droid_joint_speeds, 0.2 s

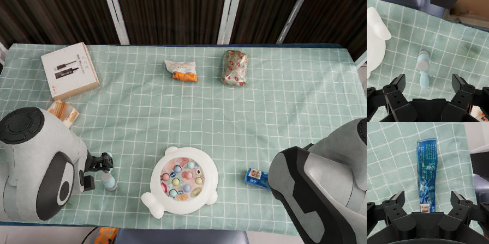R joints -35 -17 28 -159 13 142 43, 374 -308 152, 0 0 -100, -96 28 0, 75. L joints 5 -23 -6 -162 -4 139 122, 352 250 171, 0 0 -100, -28 96 0, 75. Camera 209 -5 865, 40 2 -91, 6 -100 0

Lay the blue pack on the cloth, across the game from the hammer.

done
